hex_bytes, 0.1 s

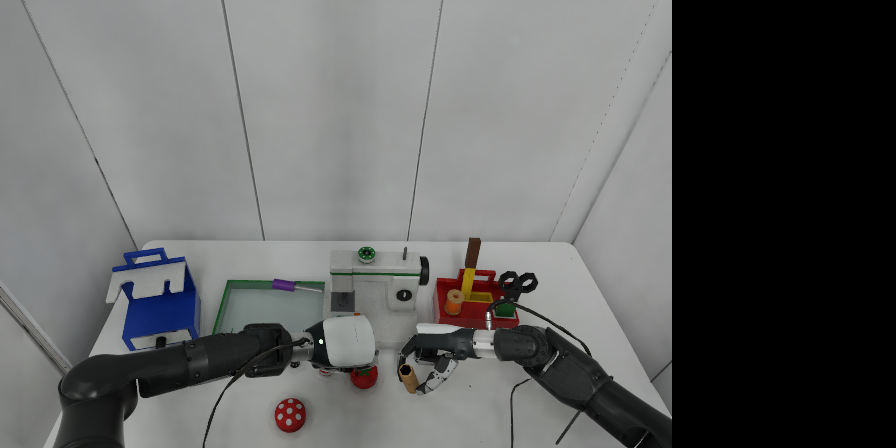R 137 761 381, -62 40 -68, -68 16 72, 25, tips -59 129 173, -54 178 166, -41 122 106, -59 127 97, -85 124 93. L 30 770 420, 10 96 25, 99 -13 9, 8, tips -6 138 181, -6 165 177, 5 124 115, 24 130 113, 45 130 116. Camera 828, -1 67 74, 100 1 0

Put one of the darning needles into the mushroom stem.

800800800800800800FFF8008008008008008008008008008008008008008008007FE8017977F08057F5FFF800800800800800800800800800800800800800800800
